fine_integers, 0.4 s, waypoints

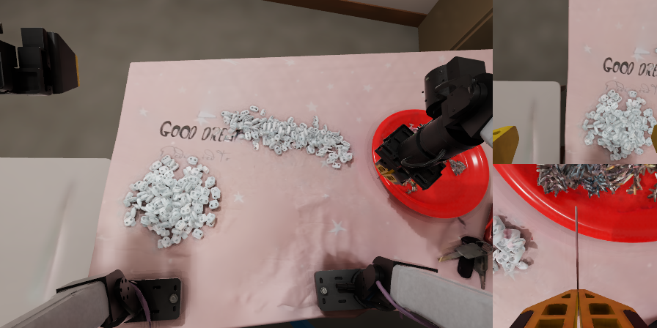R 214 -280 92, 1 0 -100, -81 -59 -1, 0. L 280 272 306, 44 -2 -90, -1 -100 2, 94. Camera 61 25 570, 35 -5 -94, -5 -100 4
21418,-27960,9185,-27984,14194,-204,46,27970,27171,30634,30388,-93,7130,9440

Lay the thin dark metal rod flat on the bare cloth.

17270,-12398,8399,-27916,14345,134,0,27967,27167,30640,30387,-96,7131,9440
